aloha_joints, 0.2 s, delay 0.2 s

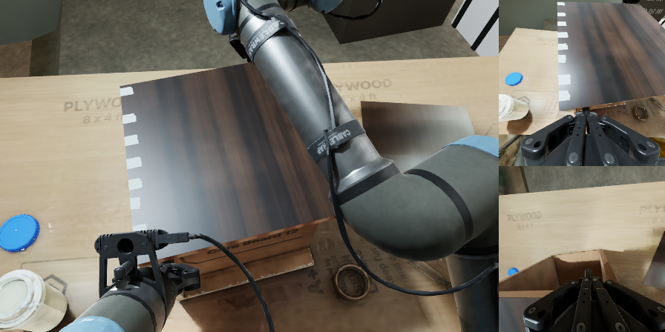R joints -64 -134 -30 -104 100 25, 738 -34 320, -3 15 -99, 3 -99 -16, 0. L joints -99 -43 -130 -66 92 -10, 283 137 323, 53 -5 -85, 2 -100 7, 1. Camera 124 16 902, 51 -4 -86, -7 -100 0
[-1.721, -0.759, -2.277, -1.143, 1.611, -0.182, 0.01, -1.108, -2.343, -0.524, -1.819, 1.744, 0.428, 0.00]

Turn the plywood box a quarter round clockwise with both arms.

[-1.695, -0.748, -2.277, -1.157, 1.601, -0.128, 0.00, -1.128, -2.318, -0.562, -1.812, 1.780, 0.436, 0.00]
